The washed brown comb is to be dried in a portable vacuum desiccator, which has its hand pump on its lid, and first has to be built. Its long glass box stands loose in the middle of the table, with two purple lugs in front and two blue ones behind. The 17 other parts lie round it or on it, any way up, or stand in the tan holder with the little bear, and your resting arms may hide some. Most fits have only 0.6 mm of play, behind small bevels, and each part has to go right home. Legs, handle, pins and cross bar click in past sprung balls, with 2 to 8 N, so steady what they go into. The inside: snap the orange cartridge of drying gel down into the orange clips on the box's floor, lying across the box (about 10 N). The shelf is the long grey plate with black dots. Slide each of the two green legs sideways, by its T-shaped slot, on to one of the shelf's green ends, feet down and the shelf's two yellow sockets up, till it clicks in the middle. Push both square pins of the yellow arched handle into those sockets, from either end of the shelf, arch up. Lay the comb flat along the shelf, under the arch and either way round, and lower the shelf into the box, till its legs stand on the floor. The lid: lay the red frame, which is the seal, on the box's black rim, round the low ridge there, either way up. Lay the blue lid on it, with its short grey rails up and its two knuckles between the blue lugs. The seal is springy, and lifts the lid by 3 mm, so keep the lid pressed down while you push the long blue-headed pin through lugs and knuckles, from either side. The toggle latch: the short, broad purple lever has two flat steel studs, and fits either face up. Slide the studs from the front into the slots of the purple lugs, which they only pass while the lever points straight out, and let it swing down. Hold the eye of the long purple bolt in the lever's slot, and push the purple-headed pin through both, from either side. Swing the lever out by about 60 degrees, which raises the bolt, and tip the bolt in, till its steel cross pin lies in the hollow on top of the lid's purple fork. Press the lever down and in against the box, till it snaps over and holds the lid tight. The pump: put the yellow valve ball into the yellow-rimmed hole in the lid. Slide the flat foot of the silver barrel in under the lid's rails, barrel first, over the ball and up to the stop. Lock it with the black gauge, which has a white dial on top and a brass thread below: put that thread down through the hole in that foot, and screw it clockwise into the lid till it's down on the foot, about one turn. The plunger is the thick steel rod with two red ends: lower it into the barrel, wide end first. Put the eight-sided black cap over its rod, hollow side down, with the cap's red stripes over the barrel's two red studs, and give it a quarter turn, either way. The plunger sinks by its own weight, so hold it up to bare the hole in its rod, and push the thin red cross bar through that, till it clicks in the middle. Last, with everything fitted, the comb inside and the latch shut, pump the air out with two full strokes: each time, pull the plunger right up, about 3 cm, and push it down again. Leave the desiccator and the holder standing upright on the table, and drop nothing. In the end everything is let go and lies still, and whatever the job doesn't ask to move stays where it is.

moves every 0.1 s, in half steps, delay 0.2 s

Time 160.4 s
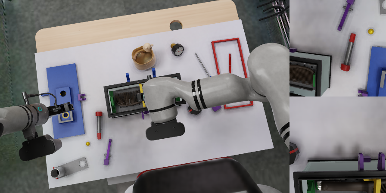C580 R504717291495597524402499480015e556617279 L440709277525594523408530476016e396607217

R619500558488506499500e604488504
R617498558490506499500e595488495
R621502556490508497500
R617500556488508497500
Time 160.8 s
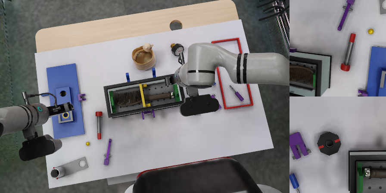C580 R526717303496599516402499481015e576613282 L440709277525594523408530476016e396607217

R615500555488508499500
R611510553490508499500
R612520551490508497500
R571562531492506499500
